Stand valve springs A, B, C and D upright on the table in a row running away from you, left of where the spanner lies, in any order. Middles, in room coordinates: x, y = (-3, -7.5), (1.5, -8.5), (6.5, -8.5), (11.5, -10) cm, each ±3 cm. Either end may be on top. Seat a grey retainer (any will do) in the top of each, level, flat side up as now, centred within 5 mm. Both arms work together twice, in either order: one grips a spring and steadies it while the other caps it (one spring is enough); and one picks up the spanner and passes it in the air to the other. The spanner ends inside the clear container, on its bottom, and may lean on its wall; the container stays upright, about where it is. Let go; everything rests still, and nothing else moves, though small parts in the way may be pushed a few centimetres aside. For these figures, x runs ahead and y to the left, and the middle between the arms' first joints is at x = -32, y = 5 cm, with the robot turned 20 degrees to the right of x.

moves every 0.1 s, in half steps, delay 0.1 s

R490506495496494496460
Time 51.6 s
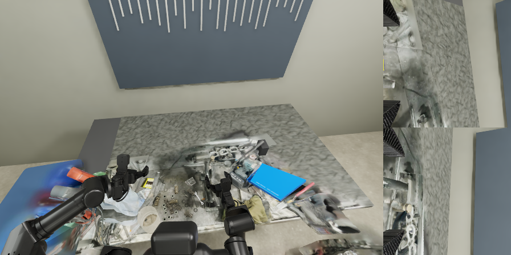C545 R528746395480526594598499521106e550776277 L417713388506558582600503491105e353678279

R479512490495486489460
R467514487494478483460
R461520484490472479460
R461518484490470477468e580470544
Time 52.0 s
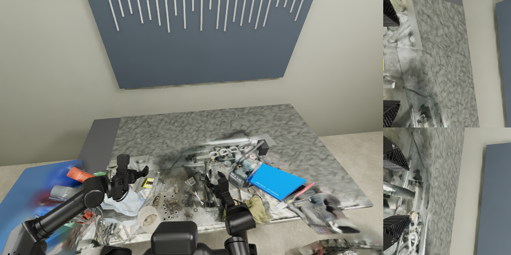C545 R523749393472533590594493532065e557774280 L417713388506558582600503491105e353678279

R463520485490472477478e578464547
R475520488490474475489
R469520487490472477500
R467518487490472477500
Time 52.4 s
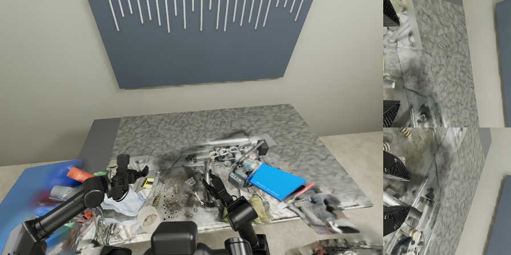C545 R515753389460546579583482553039e571767289 L417713388506558582600503491105e353678279

R467520487488472477500
R473516491490474477500
R480514494490474477500
R475516490490472477500
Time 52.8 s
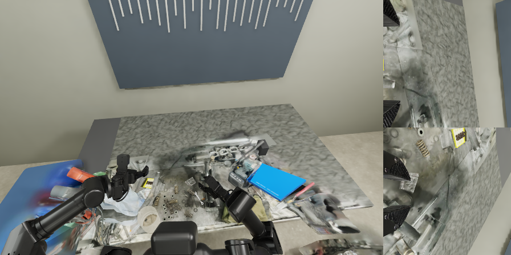C545 R508758385452559566566475571039e582755300 L417713388506558582600503491105e353678279

R475516492490472475500
R473516489490470477500e538404562
R475514492490472477500e535398557
R486514497490474475500
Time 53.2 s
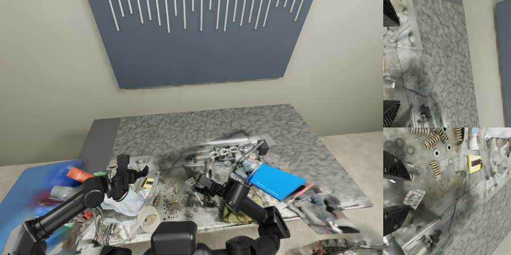C545 R501762382450571549545473585039e589740312 L417713388506558582600503491105e353678279

R481512492490472477500
R482512494490472477500
R480512494490472477500
R484512495490472475500
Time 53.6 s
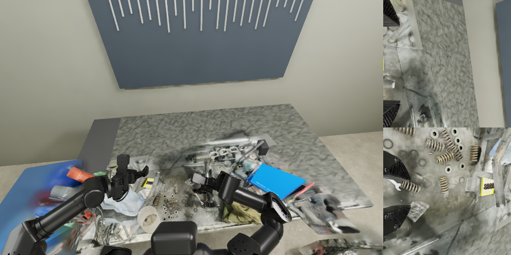C545 R497765380454582533522475594039e590724323 L417713388506558582600503491105e353678279

R482510494490470477500e478424544
R484508495490470477500e474426540
R492506499492474477500
R494504499495484486500
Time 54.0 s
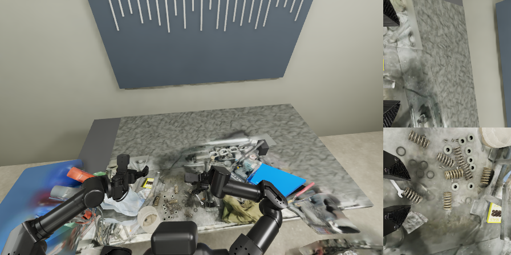C545 R494767378462591517498481598039e585711331 L417713388506558582600503491105e353678279

R494506499495484486500
R492506497492476481500
R494504499495484487500
R498504504495484486500
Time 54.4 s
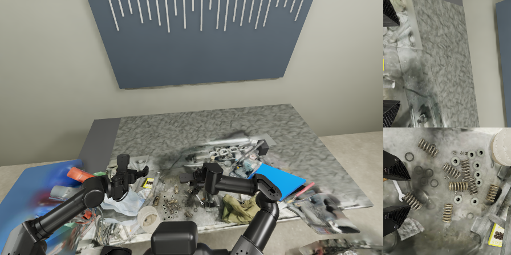C545 R492768377471595507482487597039e579703336 L417713388506558582600503491105e353678279

R496504498490476481500
R494502499490472477500
R500502504490472477500
R500502504495484487500
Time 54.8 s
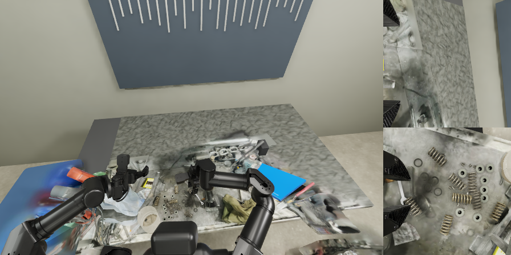C545 R491769376484599496463498593039e573698340 L417713388506558582600503491105e353678279

R501500506
hold
hold
R491508507506494497500
R483516512511488493500
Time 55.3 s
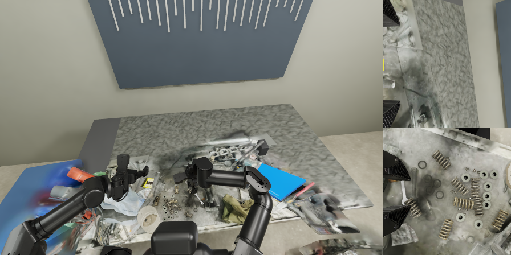C545 R491769377488599495459499591039e569695342 L417713388506558582600503491105e353678279

R469526513515478489500
R464530519519472486500
R462532515521472486500
R464532517521472486500
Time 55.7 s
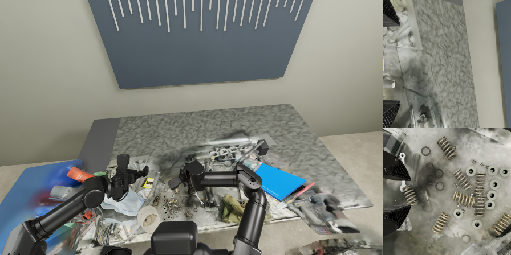C545 R485774381496600507445492583039e562694345 L417713388506558582600503491105e353678279

R467530513521470486500
R466528515521472486500
R469526513522472484500
R471526513522472484500
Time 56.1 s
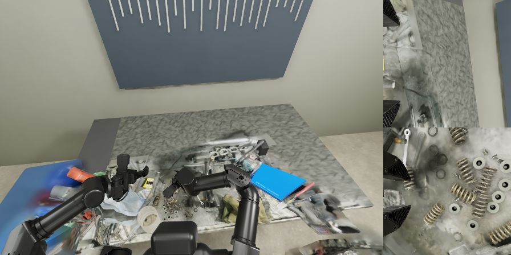C545 R477780384503597523428486568039e552693347 L417713388506558582600503491105e353678279

R475526514521472486500
R475524512521472486500
R477522510522472484500
R477520508522470484500e466508503
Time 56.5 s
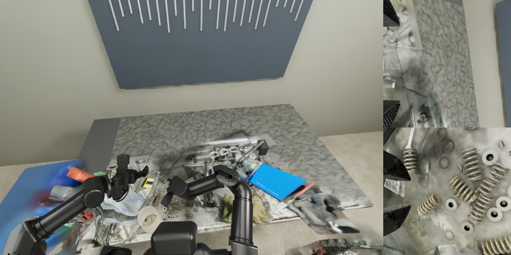C545 R471784388506592539414485549039e543692348 L417713388506558582600503491105e353678279

R479520508521470486500e472512503
R484524501517474486500
R490516497509484491500
R492508501511484491500
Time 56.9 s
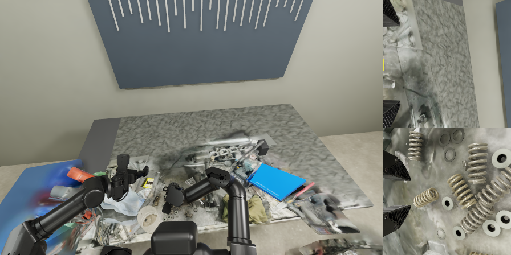C545 R467788390506584553405488530039e536693349 L417713388506558582600503491105e353678279

R489506507515482491500e492516501
R490510501513482491500e496524502
R494518497513480489500
R494514501519474486500
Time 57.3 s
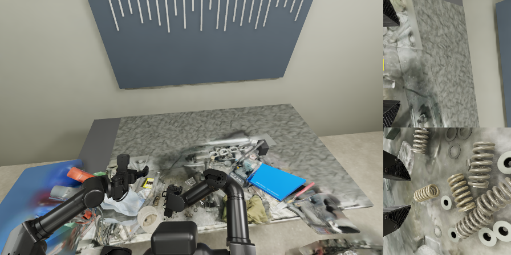C545 R465788391503578562402491516039e534694349 L417713388506558582600503491105e353678279

R496510498511484491500
R500506500511484491500e508520503
R494500501519476488500e510524503
R504512496509486491500
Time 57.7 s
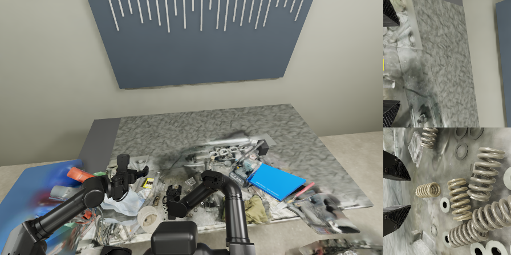C545 R463789392498569572400497500039e532695349 L417713388506558582600503491105e353678279

R503510492
R500504496
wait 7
R500524500
R500550498
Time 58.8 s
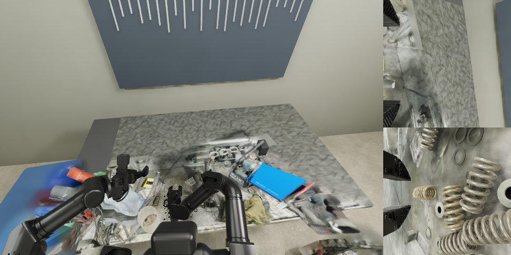C545 R464791392497568573400500496039e533698349 L417713388506558582600503491105e353678279

R502548498e506558501
R500532500e518554500
R502520502
R498510500
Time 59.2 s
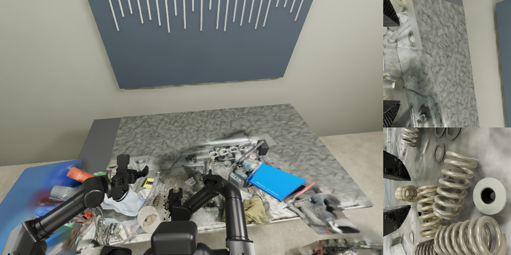C545 R464799391497568573400501496039e534706349 L417713388506558582600503491105e353678279

R500502502502502500477
R500500504502500500477e518528498
R498500502500500500483e520528498
R502502502498504502491
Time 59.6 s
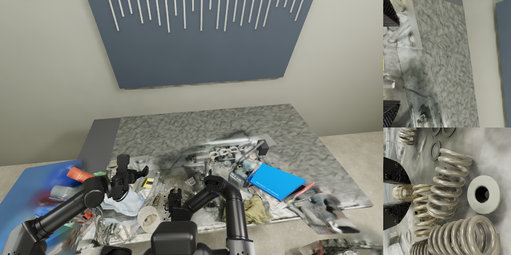C545 R464799391497568574400501495026e535709349 L417713388506558582600503491105e353678279

R500492500500502500491
R502482500500500500491
R500478500489504505490
R498480504479510510490e538506498
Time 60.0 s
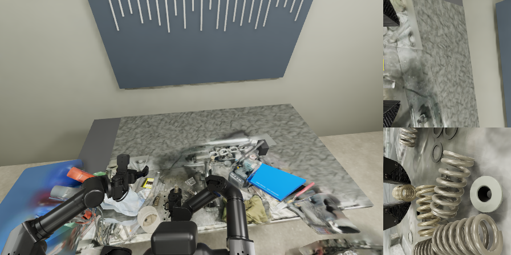C545 R464799390498570572400500497026e538710349 L417713388506558582600503491105e353678279

R493476505475514514490e543510496
R500480504468518515490
R499478506468516515490
R501478508470516515490
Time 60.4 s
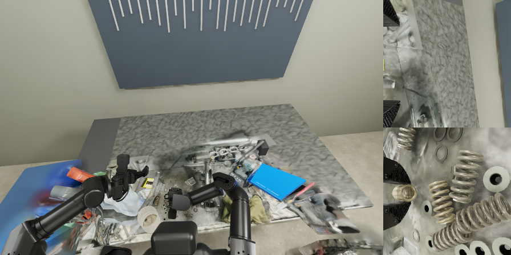C545 R465796389498583555401493508026e545710348 L417713388506558582600503491105e353678279

R505480507470516515490
R508484505470516515490
R507486507470518515490
R507488507468518515490
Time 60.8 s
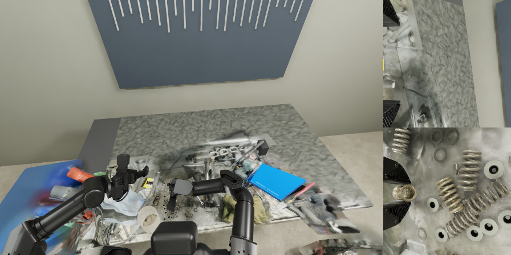C545 R466794388494594534403486522026e550709348 L417713388506558582600503491105e353678279

R509488507468516515490
R511490507471516513490
R511492507471518513490
R510494505469518513490
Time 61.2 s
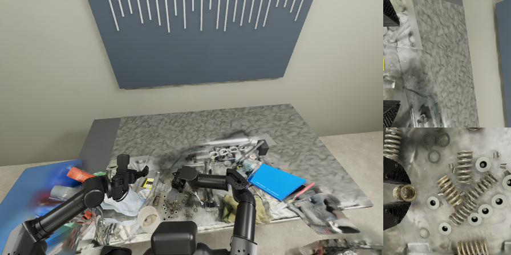C545 R467793387487598512408484536026e553711347 L417713388506558582600503491105e353678279

R511494507469516513490
R511494507469516513490
R511496507469518513490
R510498505469518513490
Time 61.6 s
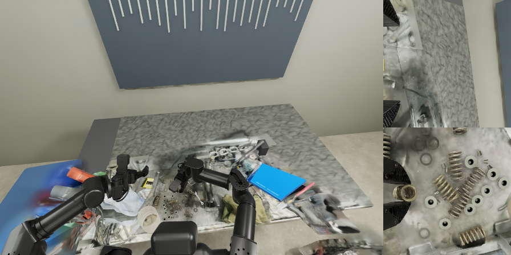C545 R468792387478597490415486551026e553714346 L417713388506558582600503491105e353678279

R508498503468516515490
R508498503468516515490
R508500505469516513490
R506500503469516513490
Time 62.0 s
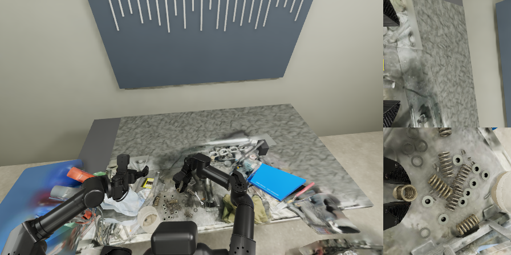C545 R469791386466589471423491563026e551719346 L417713388506558582600503491105e353678279

R504500502467516513490
R504502502467516513490
R504504504483510508490
R506504505
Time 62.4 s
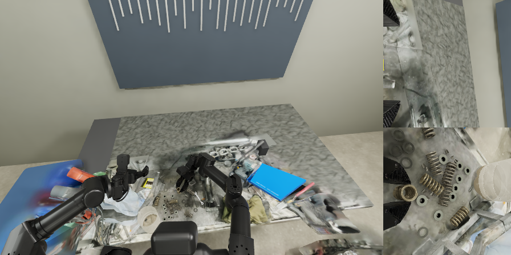C545 R469791386455578456430500572026e546724345 L417713388506558582600503491105e353678279

R504498502
R504498502
R504500502
R506500503
R504500502
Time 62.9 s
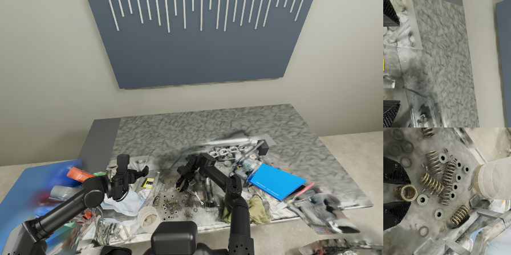C545 R469791386454577456431500572026e545725345 L417713388506558582600503491105e353678279

hold
hold
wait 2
R500512500
R500524500
